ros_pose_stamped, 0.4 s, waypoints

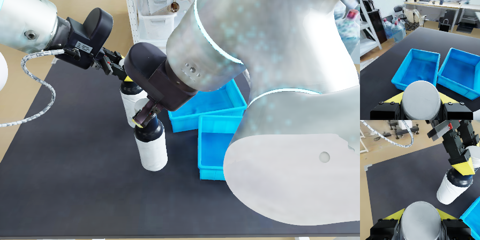R 512 104 229, 26 50 -82, 89 -45 1, 38. L 646 151 233, 30 -64 -71, -90 -43 1, 39. Camera 176 31 589, 66 1 -75, -1 -100 -2
right_pose: {position: {x: 0.5121, y: 0.1037, z: 0.2287}, orientation: {x: -0.814, y: -0.500, z: -0.254, w: 0.153}}
right_gripper: {position: 0.0385}
left_pose: {position: {x: 0.6459, y: 0.1506, z: 0.2329}, orientation: {x: 0.783, y: -0.489, z: 0.322, w: 0.207}}
left_gripper: {position: 0.0387}

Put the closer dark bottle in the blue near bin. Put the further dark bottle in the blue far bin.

right_pose: {position: {x: 0.5331, y: 0.0122, z: 0.2615}, orientation: {x: -0.784, y: -0.545, z: -0.244, w: 0.169}}
right_gripper: {position: 0.0000}
left_pose: {position: {x: 0.6931, y: 0.0638, z: 0.2625}, orientation: {x: 0.752, y: -0.535, z: 0.314, w: 0.222}}
left_gripper: {position: 0.0000}
